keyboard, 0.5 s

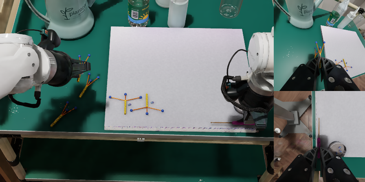R 269 832 478, 0 100 0, 1 0 100, 8. L -136 770 573, 36 79 50, 93 -33 -15, 4. Camera 870, 1 83 56, 100 -1 0

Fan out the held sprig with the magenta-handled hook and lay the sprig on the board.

R> a17 r15 w18 i6 e2 j8 x8 L> d45 r9 s8 k1 q1 l4 x4
